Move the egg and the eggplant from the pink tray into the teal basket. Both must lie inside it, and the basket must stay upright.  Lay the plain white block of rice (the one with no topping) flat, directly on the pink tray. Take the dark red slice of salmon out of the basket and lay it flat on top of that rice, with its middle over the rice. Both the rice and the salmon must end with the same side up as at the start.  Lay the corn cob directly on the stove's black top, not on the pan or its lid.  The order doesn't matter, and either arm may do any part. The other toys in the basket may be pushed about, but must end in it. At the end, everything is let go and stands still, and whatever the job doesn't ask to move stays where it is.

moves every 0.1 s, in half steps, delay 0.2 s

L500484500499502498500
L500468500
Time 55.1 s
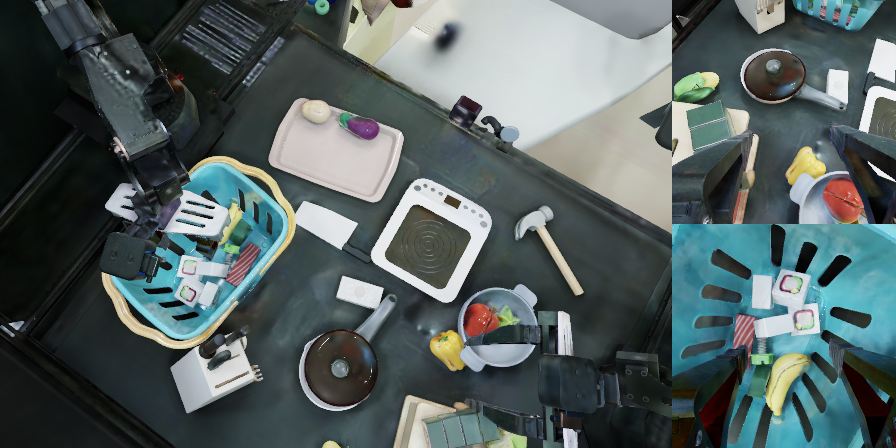C574 R443663286494593465404504526061 L537647245419558509510498600061

L485454488496508490500
L480456487497508492500
L468454475498508485500
L447472458491516475500
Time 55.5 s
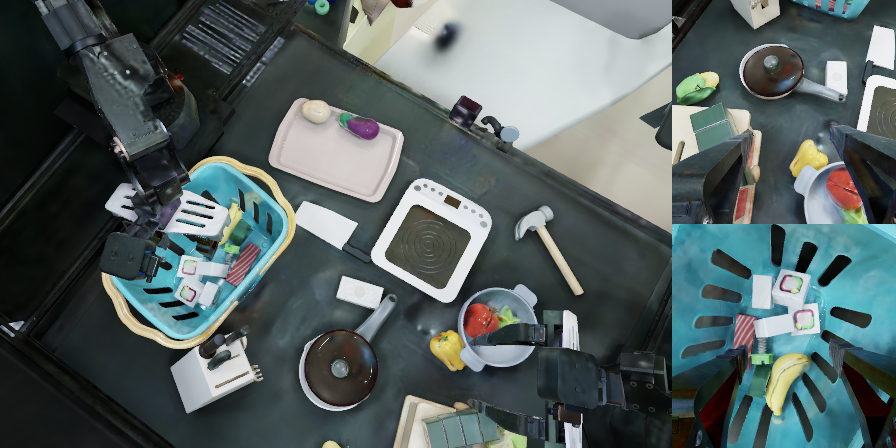C574 R443663286494593465404504526061 L537644243424564510516504599061

L449482461496514479500
L433494443496514472500
L415500433485528462500
L398504413479536452500
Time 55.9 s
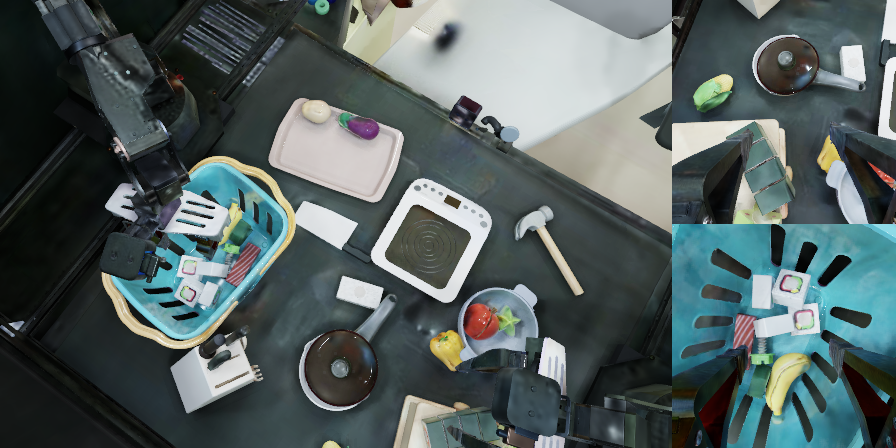C574 R443663286494593465404504526061 L531643237435575512528509595061

L400508409477540448500
L405508413474542448500
L416520423471542447500
L426532428469544446500
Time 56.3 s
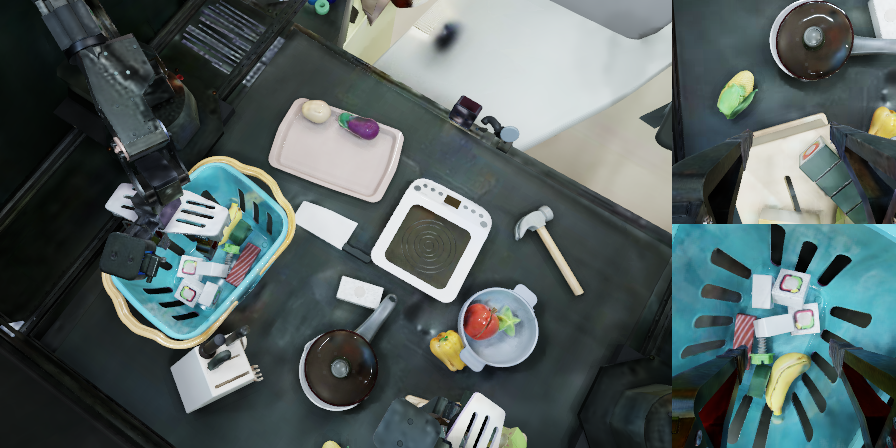C574 R443663286494593465404504526061 L515647223466593512555510583061

L440552439467546448500
L450568447468546449500
L466578465473540458500
L478582483478534464500
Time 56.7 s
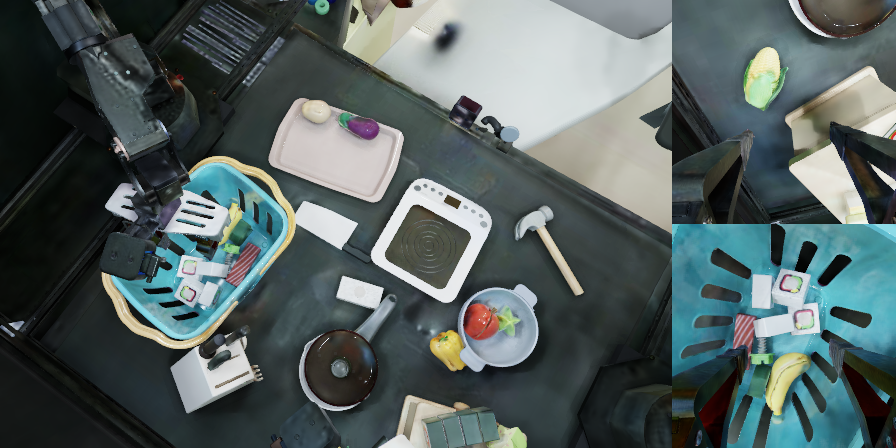C574 R443663286494593465404504526061 L504658211503600497578499563061

L485556495484522479500
L490530499490514492500
L487498499497506502500
L488484500
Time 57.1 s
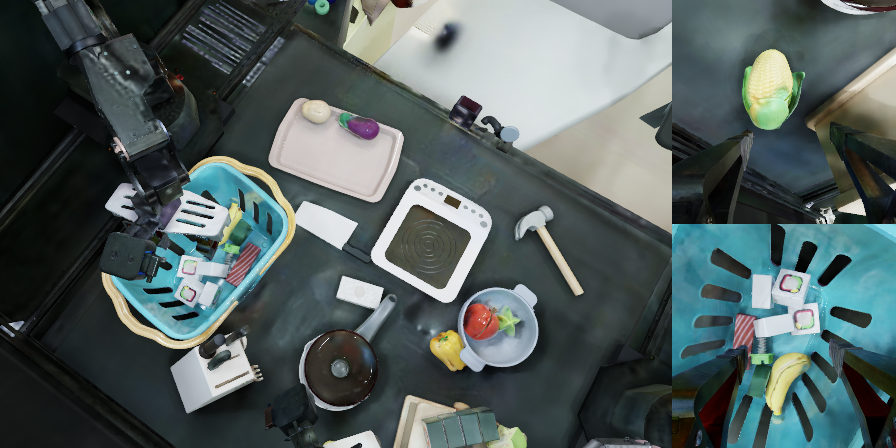C574 R443663286494593465404504526061 L501675207524595483587487548061

L490478499
L490476499500502507500
L488476500500502507500
L491476501
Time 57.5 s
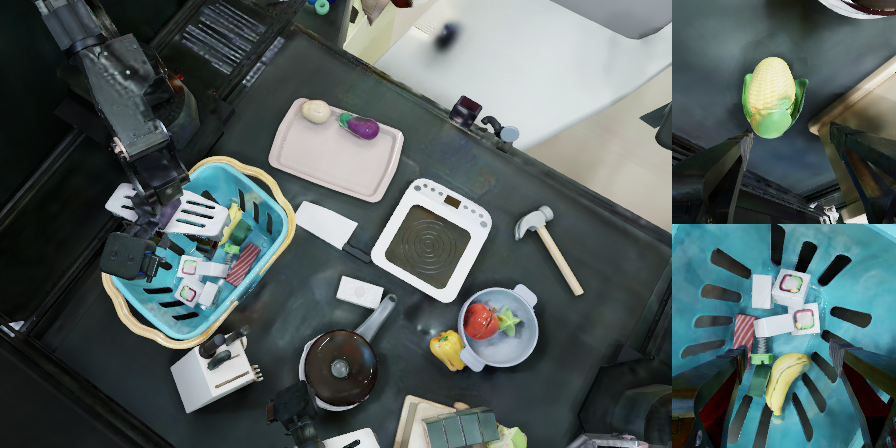C574 R443663286494593465404504526061 L501677207525595481587486547061

L491476501502500506500
L492478503
L496480500
L498488501
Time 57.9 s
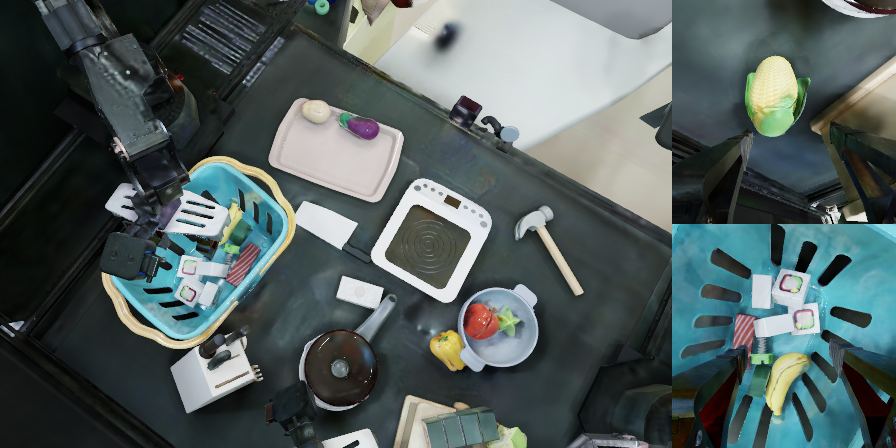C574 R443663286494593465404504526061 L500676207524595481588487546061

L499492498
hold
hold
hold
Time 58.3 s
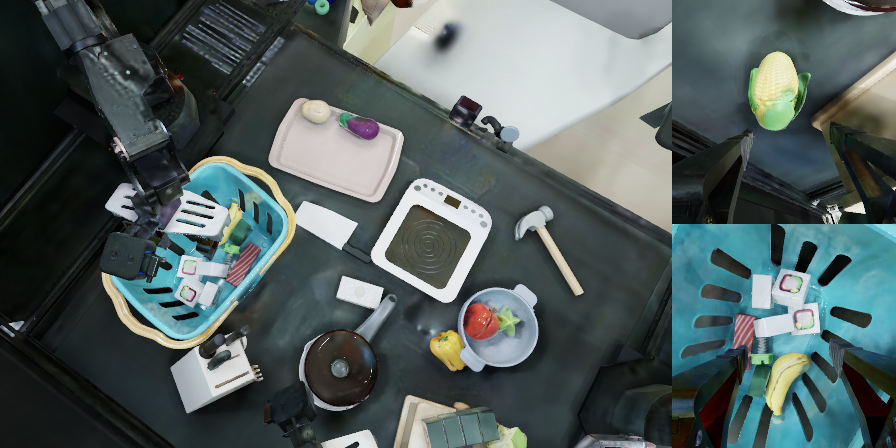C574 R443663286494593465404504526061 L500674207523595481588488546061

L491506494498504501500
L484518489498508501500
L487536487500506500500
L500558486
L511574484
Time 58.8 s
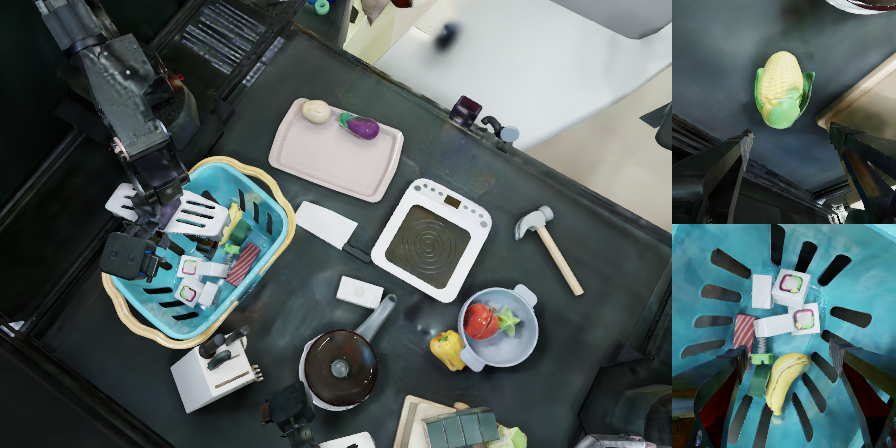C574 R443663286494593465404504526061 L498674207520596480590490543061

L520580480498498494500
L523572481498498494500
L521562484500498493500
L519546488500498493500
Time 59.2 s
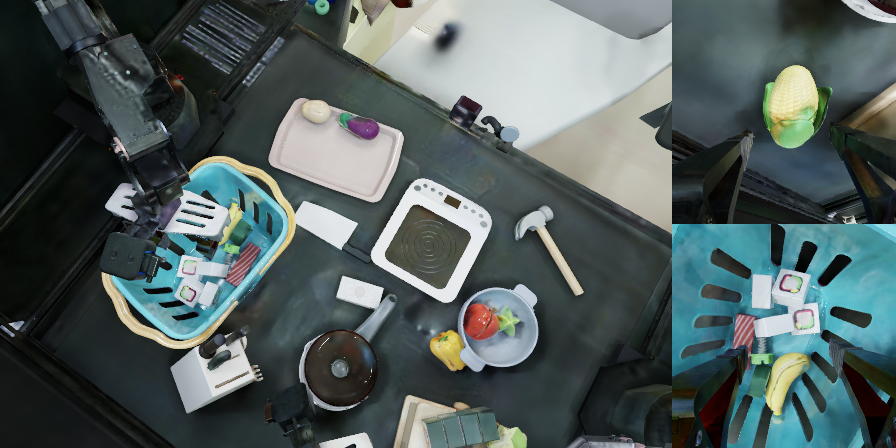C574 R443663286494593465404504526061 L498681205518596480590491542061

L518538491499498491500
L516530492497496492500
L514528491498496494500
L513526494500498493500
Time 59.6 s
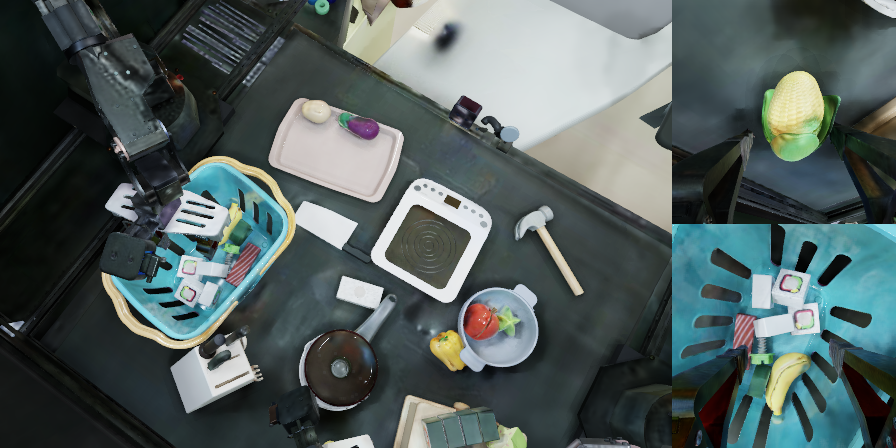C574 R443663286494593465404504526061 L498685204519596480590491542061

L514528496500498493500
L513520494498498494465
L508514495500498496465
L503506498499498498478
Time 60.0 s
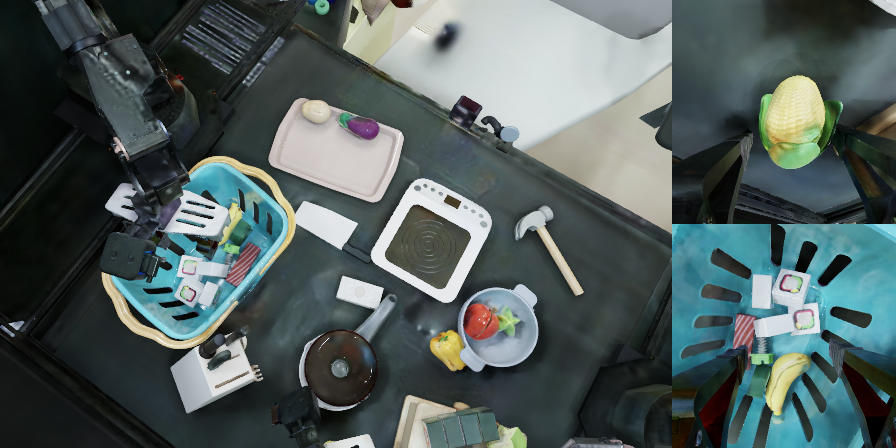C574 R443663286494593465404504526061 L499687204521596480590489542055

L502506496500498500479
L502506496500500500479
L503506498499500498480
L501494502
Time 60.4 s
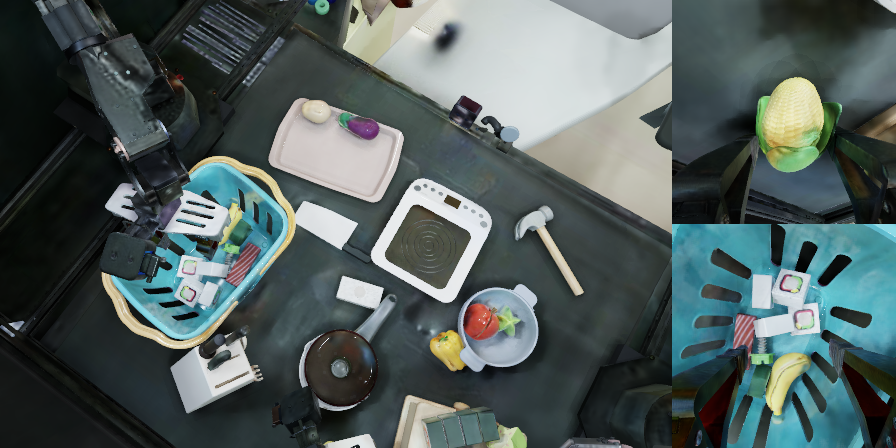C574 R443663286494593465404504526061 L500687204521596480590489543047

L498482504
L493466507
L484450512
L483458511
L486470509
L489480509
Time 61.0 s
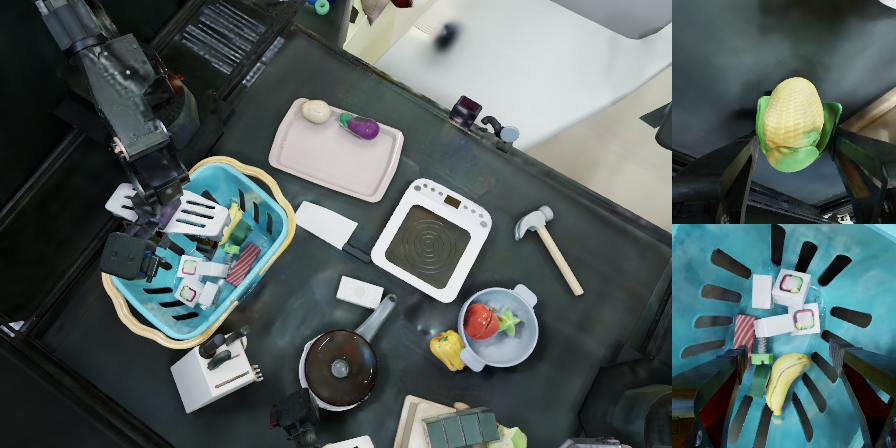C574 R443663286494593465404504526061 L500684204524595480589487544047

L488482507
L489482509502502506490
L489482509502502506490
L491484508
L490484506
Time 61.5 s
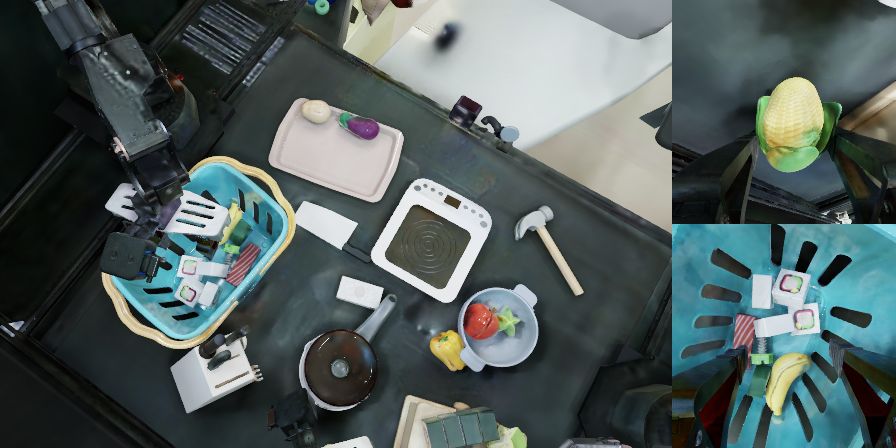C574 R443663286494593465404504526061 L500683204524595480589487544047

L493488504
L497490502
L498496501
hold
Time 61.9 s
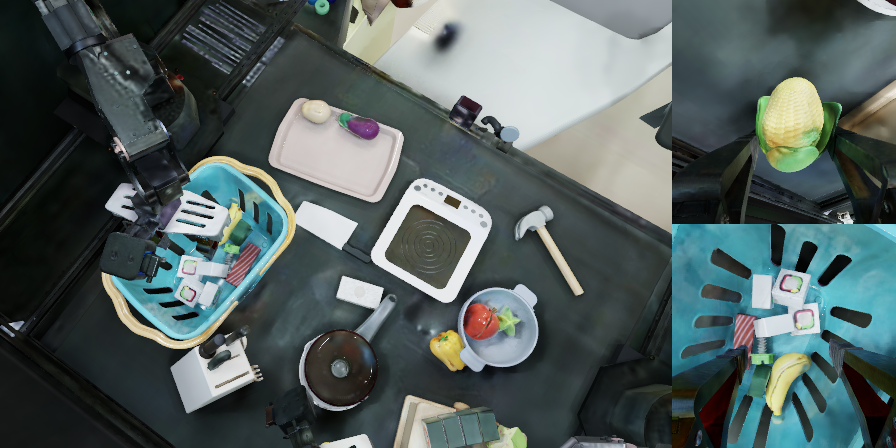C574 R443663286494593465404504526061 L499681205522595480589489544047

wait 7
L501486497
L501470497
L500432500
L500406500500502500490
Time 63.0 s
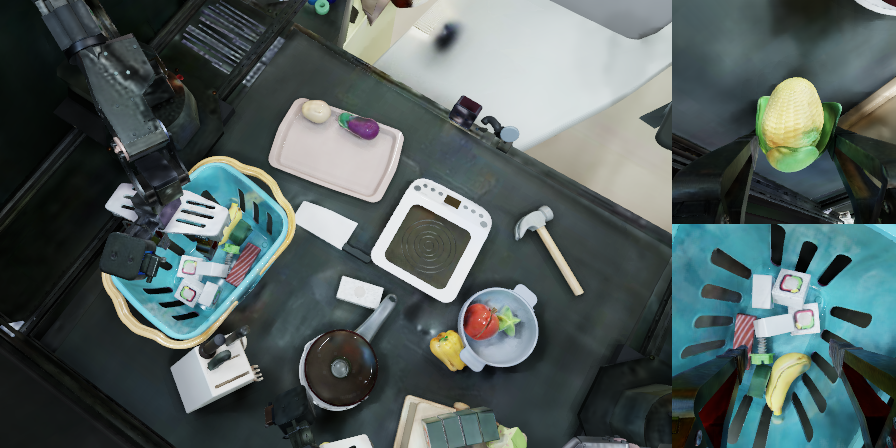C574 R443663286494593465404504526061 L499680205522595480589489543047

L508380516
L517370534
L533390571500504500490
L545416597
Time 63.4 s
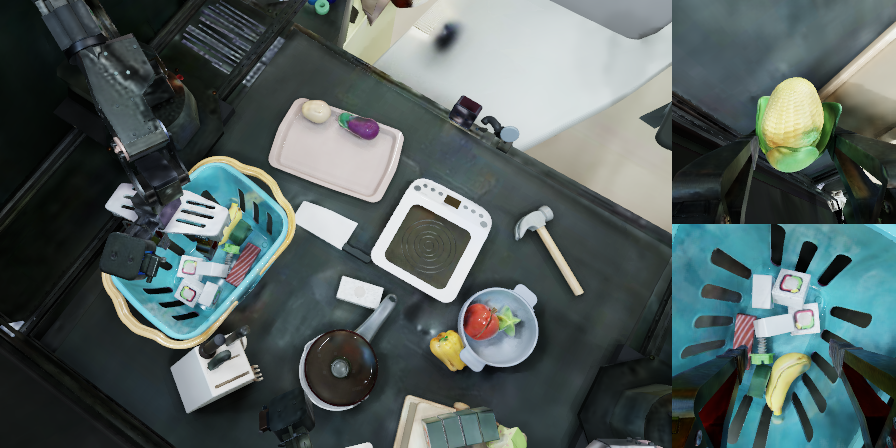C574 R443663286494593465404504526061 L499664206522595480590488543047

L556454618500504500490
L567486628
L569504632501504497490
L569512632
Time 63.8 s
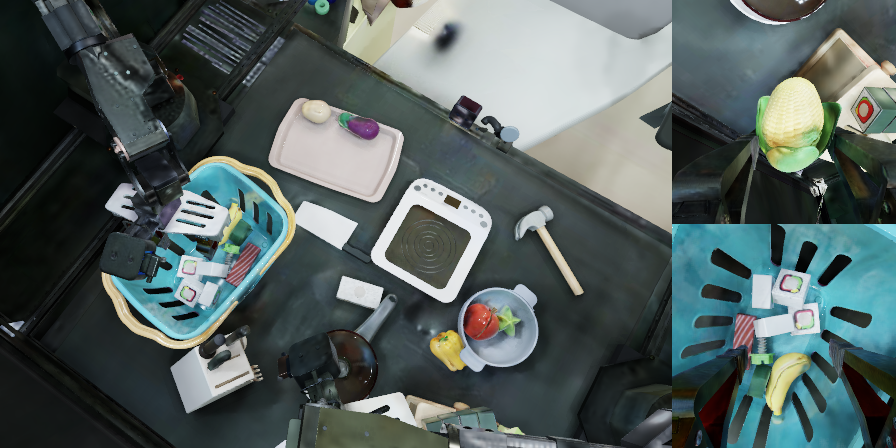C574 R443663286494593465404504526061 L507649223520596479591490540047

L571514631501504497490
L569514629
L569514629498504497490
L571514628
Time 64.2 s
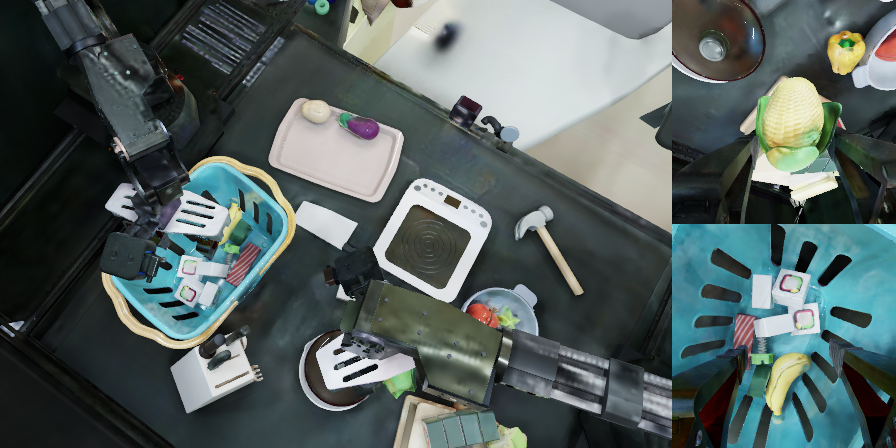C574 R443663286494593465404504526061 L520650250519596479592490537047

L571520628
L570528626498502497490
L560558611497504495490
L551586603497504495490
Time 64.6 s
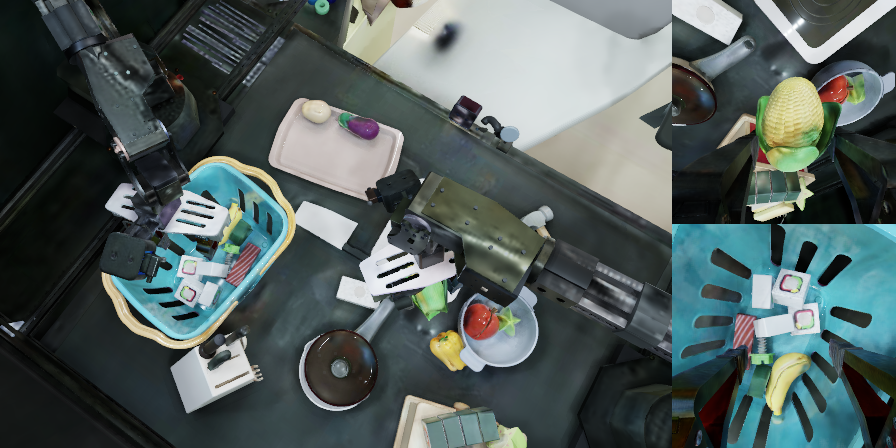C574 R443663286494593465404504526061 L530650271518596479593490536047

L534612569
L523626540
L515612512495498496490
L509594499495498496490
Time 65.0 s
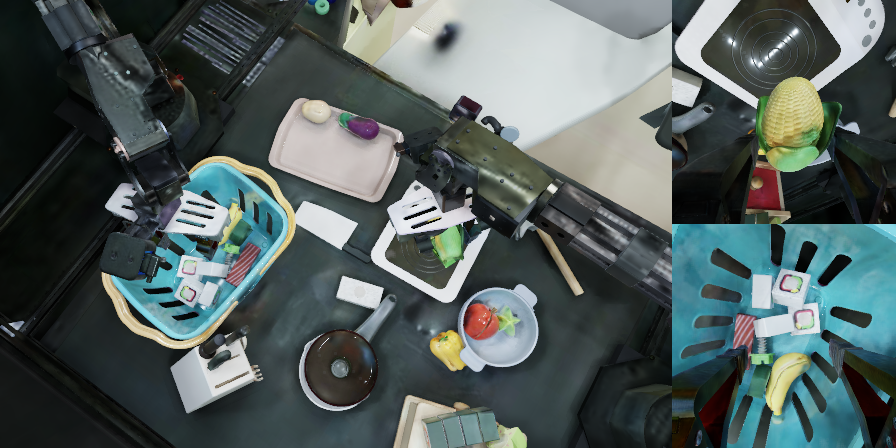C574 R443663286494593465404504526061 L538662288518596479594490533047

L508572495495498496490
L508560495494498494490
L509544492494498494490
L509532492494498494490
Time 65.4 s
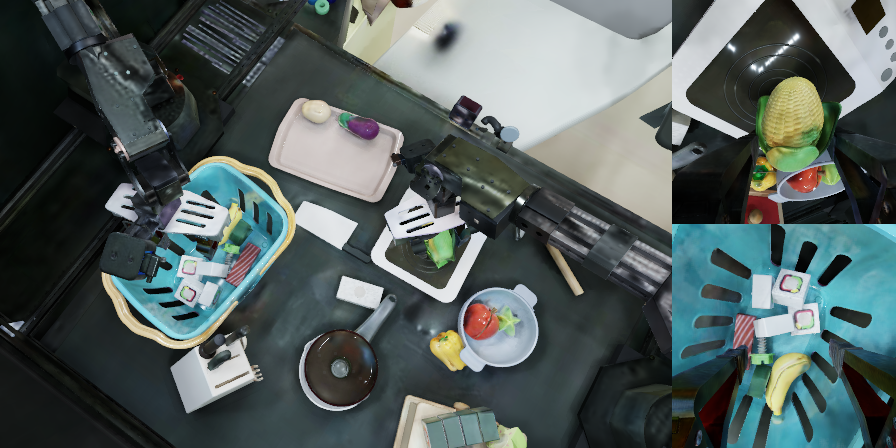C574 R443663286494593465404504526061 L538674289517596480594490533047

L509526492494498494490
L509524492494498494490
L507524493495498496490
L507524493495498496490
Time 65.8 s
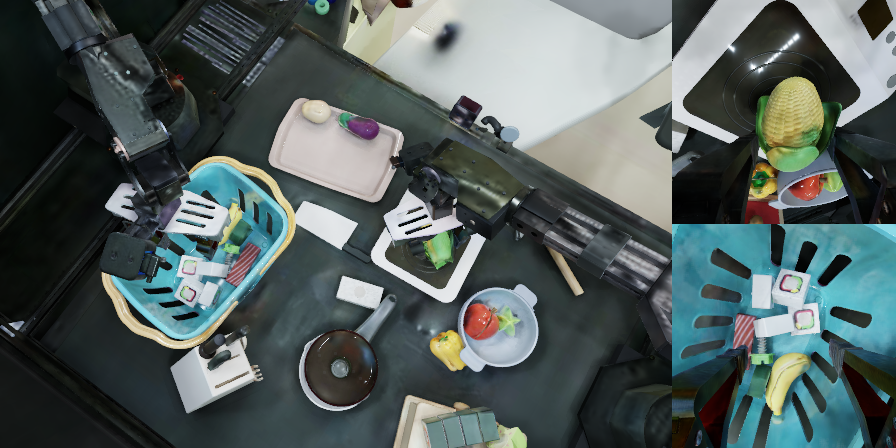C574 R443663286494593465404504526061 L538676289518596479594490533047

L507518496
L505510497
L503504498
hold
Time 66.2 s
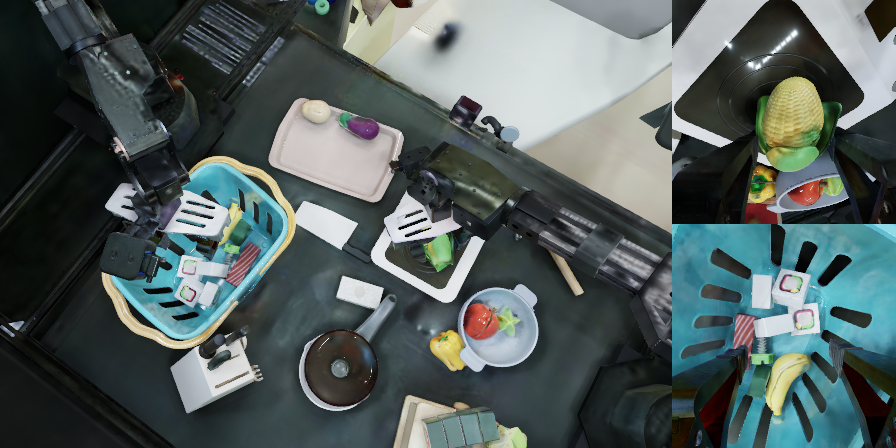C574 R443663286494593465404504526061 L539678289519596478594489534047

hold
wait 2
L500500500500500500515
L500500500500500500515
L500500500500500500511
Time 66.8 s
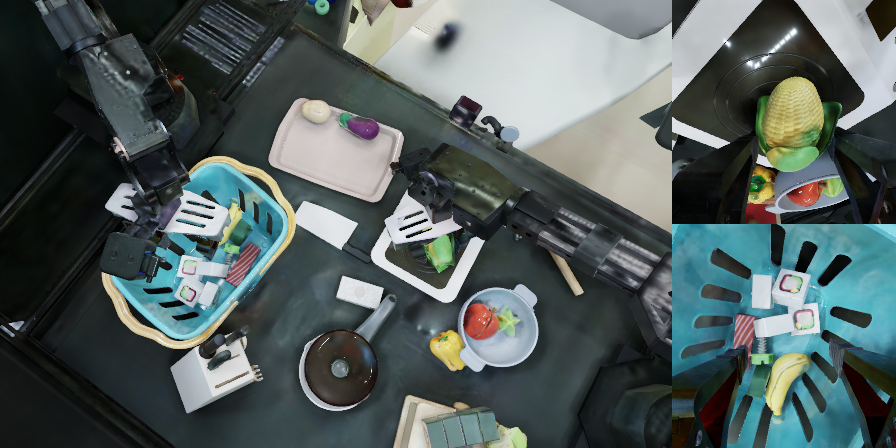C574 R443663286494593465404504526061 L540679288520595477593489534049

hold
hold
hold
hold
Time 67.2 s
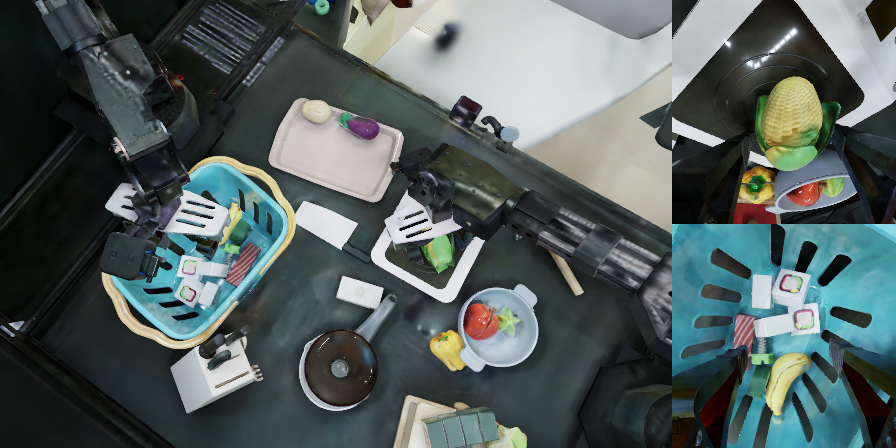C574 R443663286494593465404504526061 L540679288520595477593489534060

R500482500 L500484500
R500466500500496500500 L498468501
R522434493501480502500 L502440496
R541410486501466502500 L503414498
R585426477504452502500 L527410476505500504500
R622450473507442503500 L552420455505500504500
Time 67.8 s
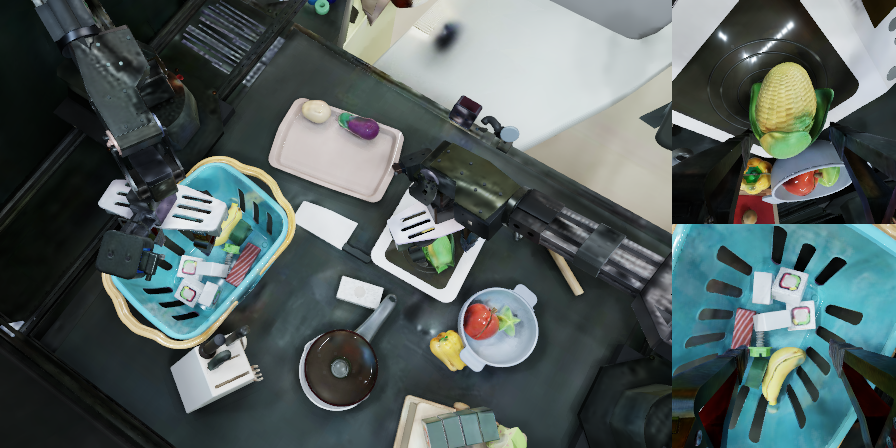C574 R443658286494594467402501520061 L541675287522594475593488534060

R652472471507432503500 L581432430
R662482469509428504500 L600440415
R665488469509424504488 L608444408
R664490468509422504488 L611450406
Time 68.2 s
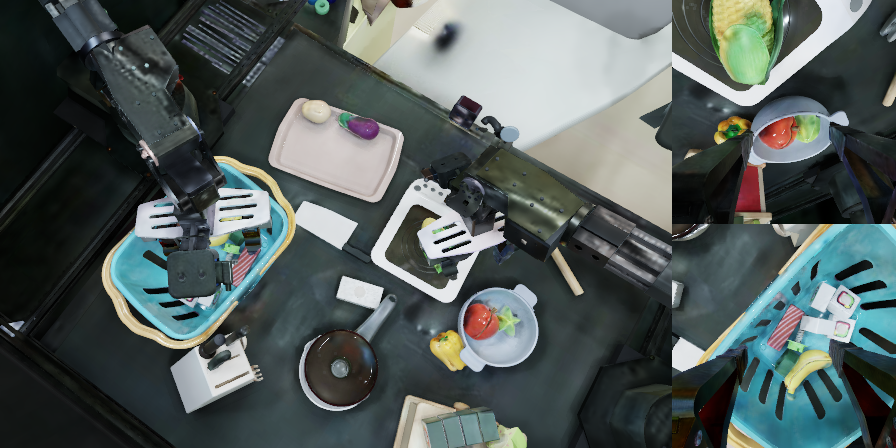C574 R463651282503596472402498483061 L551663278521595476593488534060

R652508471509420504493 L599458416
R639526476509418504500 L586466427
R610562483511420502500 L562476449
R587592488511422502500 L541484464
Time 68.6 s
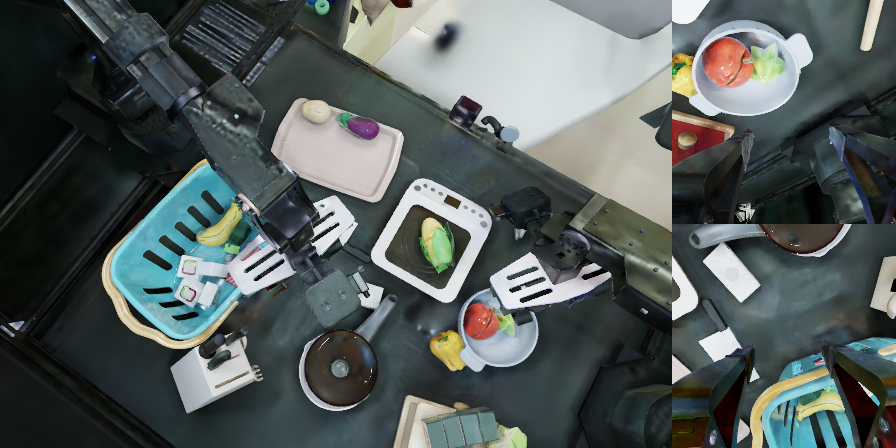C574 R489654276509598483422496437050 L569654262519595477593489534060

R556602491507438500500 L522494482
R536600496506452498500 L510498494
R522570498502470496500 L503500498
R511546502501484497500
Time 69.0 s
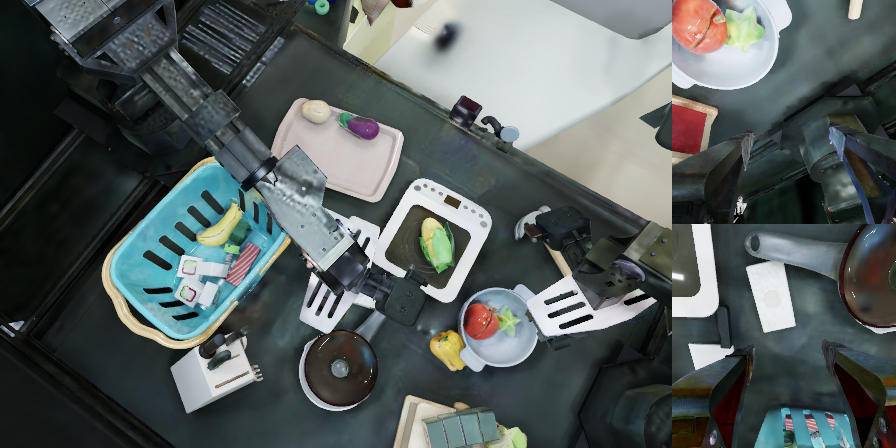C574 R501672274510599495458500409050 L576651256519596478594489534060

R506518501501494497500
R504502502
R504490502
R504490502
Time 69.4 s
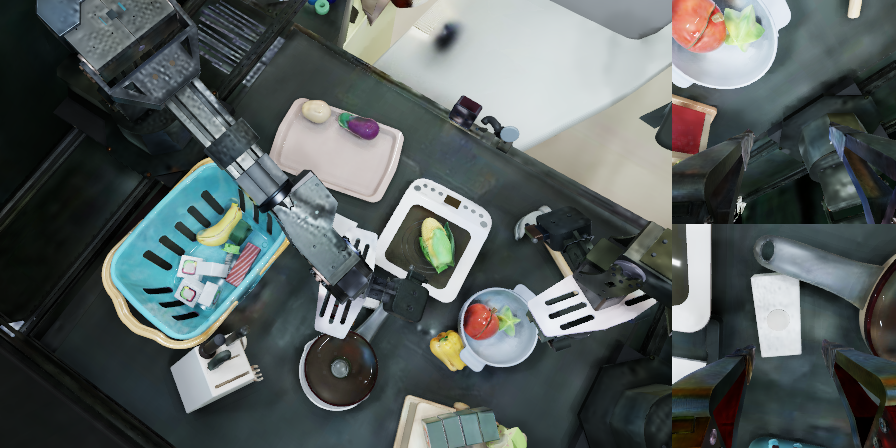C574 R502681274511599497467501406050 L576651256519596478593489534060

R504490502
R503492501
R503490501
R502490499
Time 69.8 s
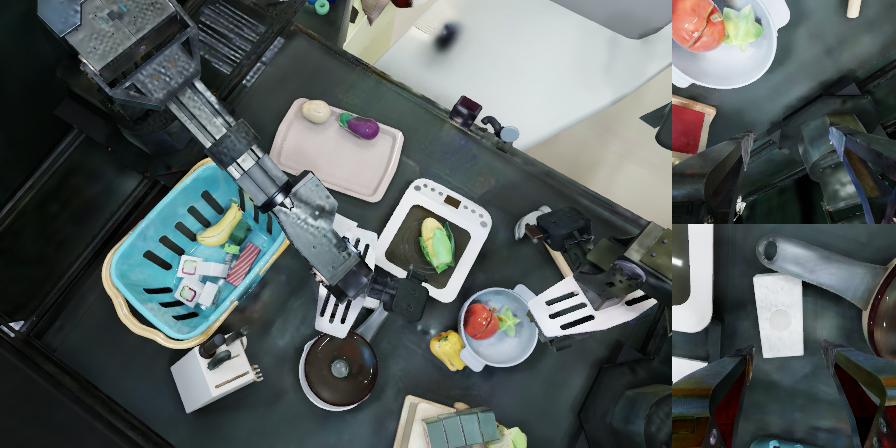C574 R502681274511599498467501405050 L576651256520595478593489534060

R502490499
R502492499
R502494499
hold
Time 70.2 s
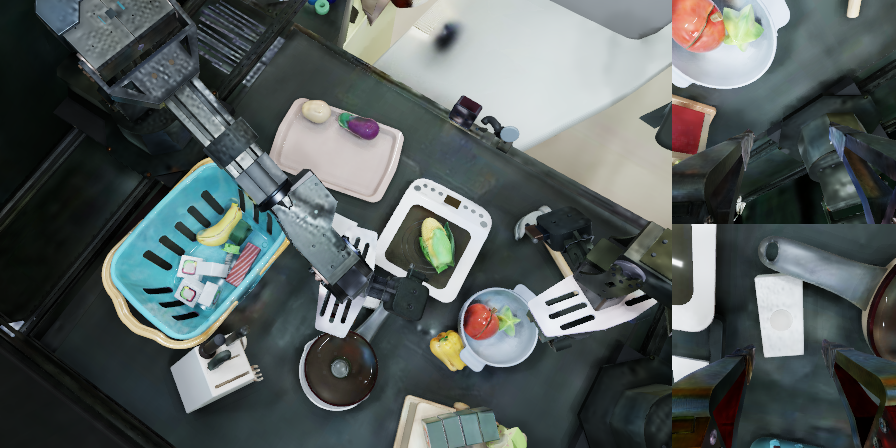C574 R503681274512599497468501405050 L576651256520595478593489534060

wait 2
R503514505499496498500
R504530507499492498500
R504540507500494500500
R504546507
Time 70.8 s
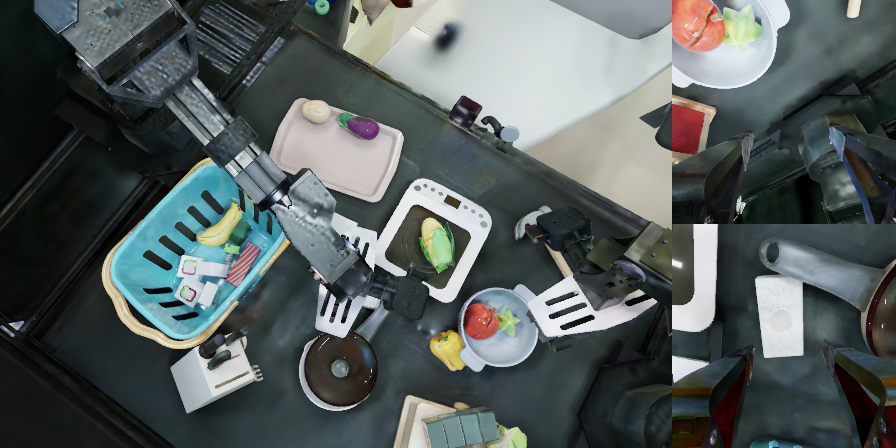C574 R503681274513599497469501405050 L576651256520595478593489534060

R503540508
R501528509
R500522512
R500520512
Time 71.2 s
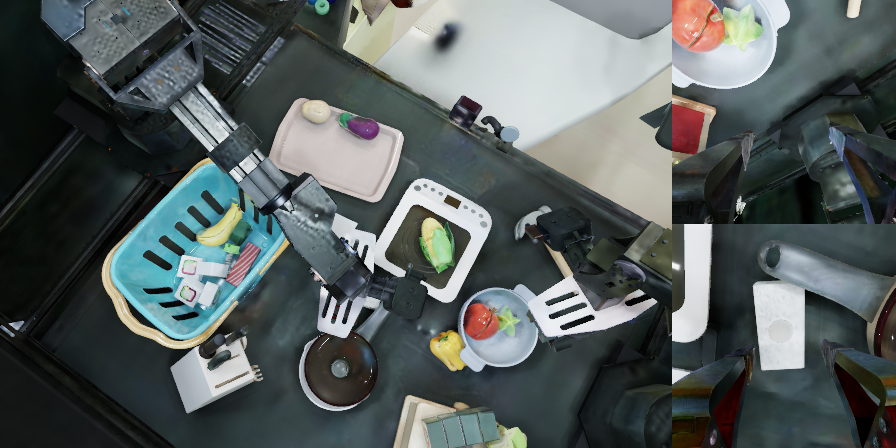C574 R503685274514599496470500405050 L576651256520595478593489534060

R501518509502498503471
R501518509502498503471
R499514506502498503484
R500512507501498502485
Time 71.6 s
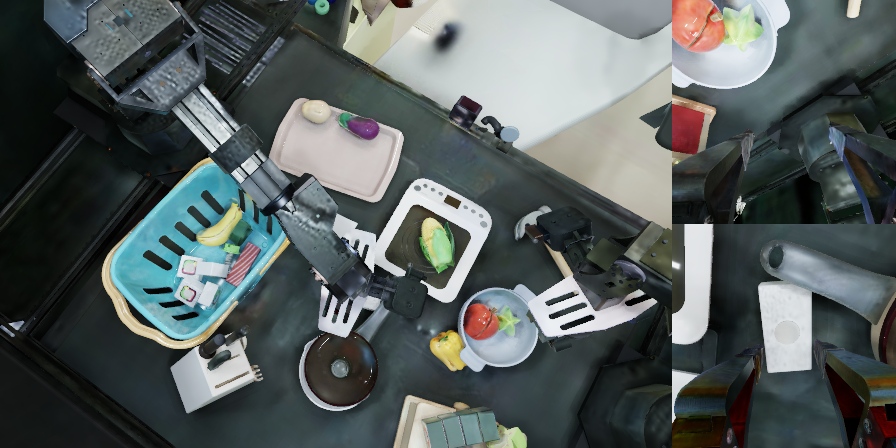C574 R503686274513599496470500404037 L576651256520595478593489534060

R500514507502498503485
R499512506502498503485
R494510509
R486510511
R479506511
R474502512
R474492512
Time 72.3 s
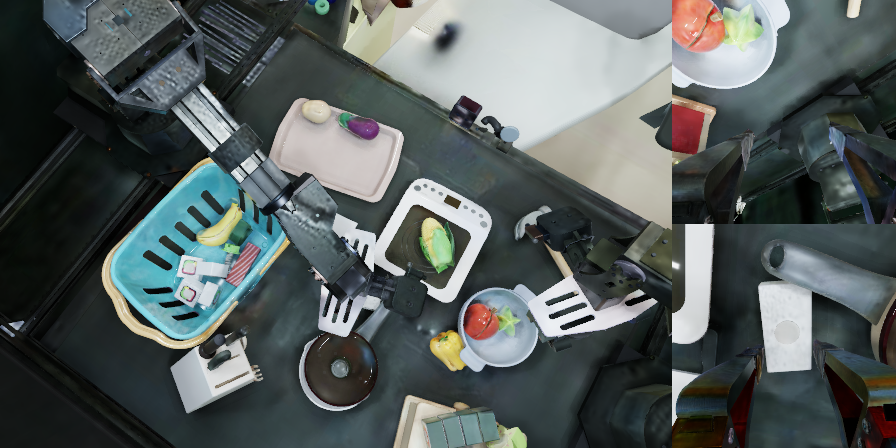C574 R503686275514599496471500404036 L576651256520595478593489534060

R475480506
R478468502
R483458499
R491466496
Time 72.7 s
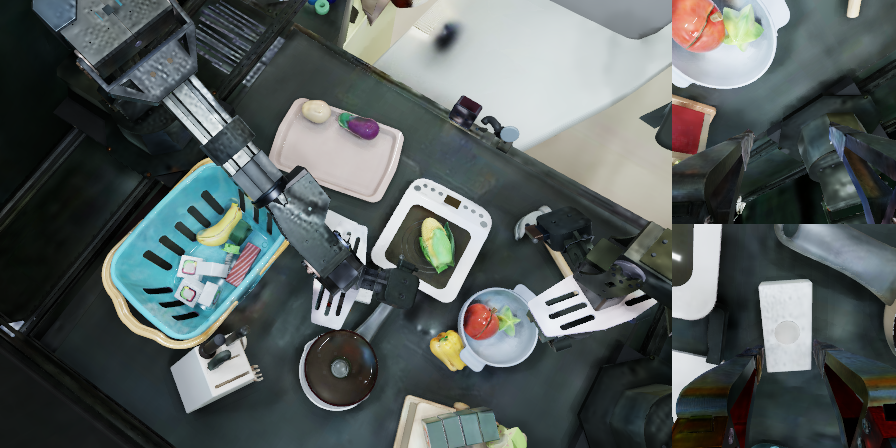C574 R500685277512599498472501404036 L576651256520595478593489534060

R494480494
R496488493
R496490493
R496490493
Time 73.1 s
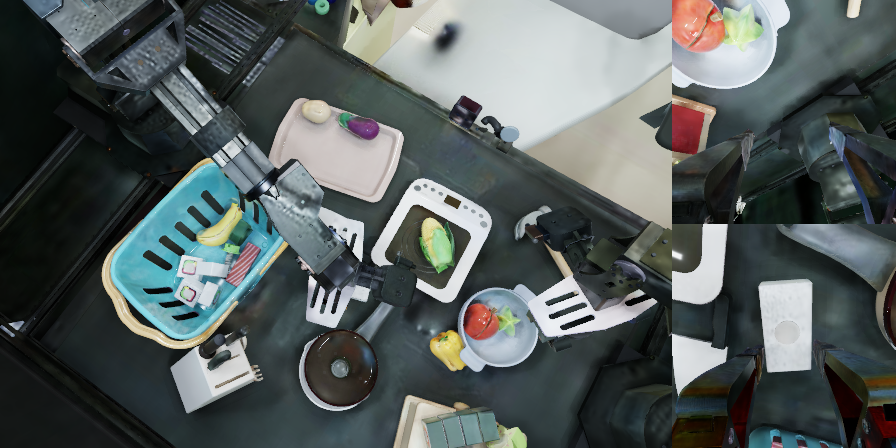C574 R499681278511599498472502404036 L576651256520595478593489534060

R496490493
R497492495
R499496498
hold
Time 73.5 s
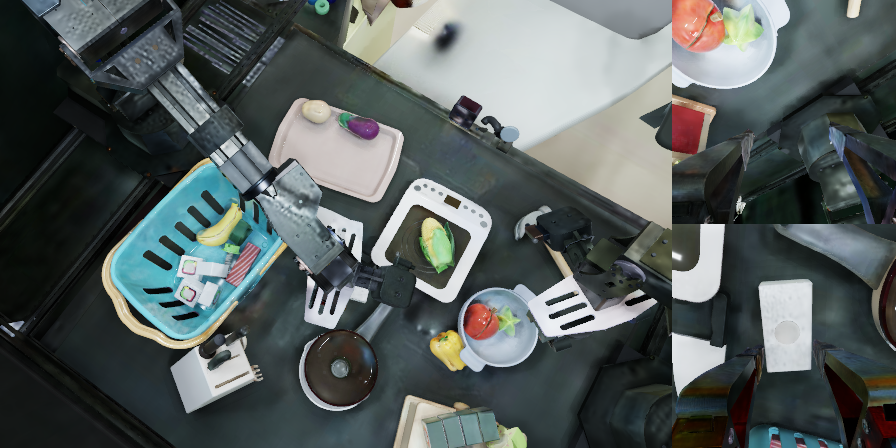C574 R498680277512599498472501404036 L576651256520595478593489534060

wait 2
R500486500
R500472500
R502448518499504498490
R506430529
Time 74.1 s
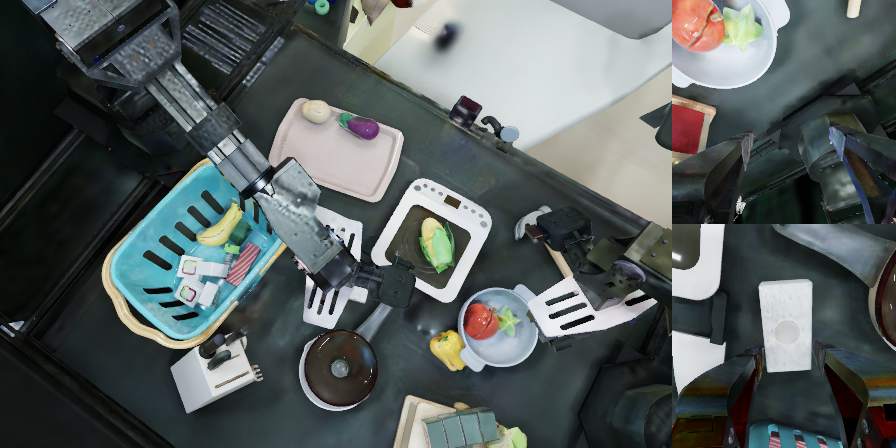C574 R498679277512599498472501404036 L576651256520595478593489534060

R510440569499506498490
R514464605500504500490
R512488632501504502490
R510500643501504502490
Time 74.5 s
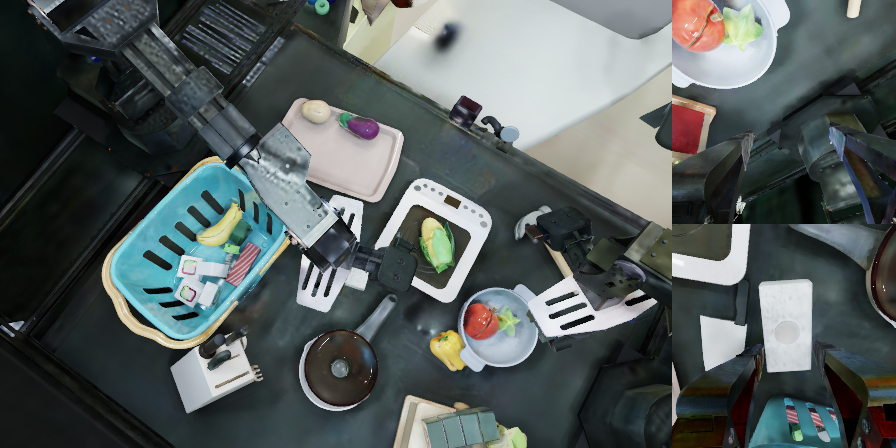C574 R498669284513599496467501405036 L576651256520595478593489534060

R507506647501506502490
R506508648501506502490
R505518639501504502490
R504526630501504502490
